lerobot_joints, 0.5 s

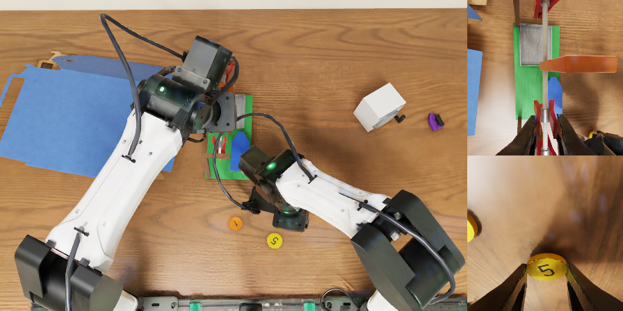R joints 42 105 62 -60 9 -35, 206 -107 21, -9 -29 -95, 98 -22 -2, 33. L joints -27 97 93 -61 3 -26, 360 65 207, 35 -21 -91, -4 -98 21, 18. Camera 53 36 883, 32 0 -95, 0 -100 0
{"right_j1.pos": 42.1, "right_j2.pos": 105.4, "right_j3.pos": 61.5, "right_j4.pos": -60.0, "right_j5.pos": 9.3, "right_j6.pos": -35.0, "right_grip.pos": 35, "left_j1.pos": -27.3, "left_j2.pos": 97.4, "left_j3.pos": 93.5, "left_j4.pos": -61.1, "left_j5.pos": 2.6, "left_j6.pos": -26.1, "left_grip.pos": 19}

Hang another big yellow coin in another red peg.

{"right_j1.pos": 35.7, "right_j2.pos": 95.1, "right_j3.pos": 65.7, "right_j4.pos": -62.0, "right_j5.pos": 0.3, "right_j6.pos": -43.8, "right_grip.pos": 29, "left_j1.pos": -27.3, "left_j2.pos": 97.3, "left_j3.pos": 93.4, "left_j4.pos": -61.1, "left_j5.pos": 2.6, "left_j6.pos": -26.1, "left_grip.pos": 12}
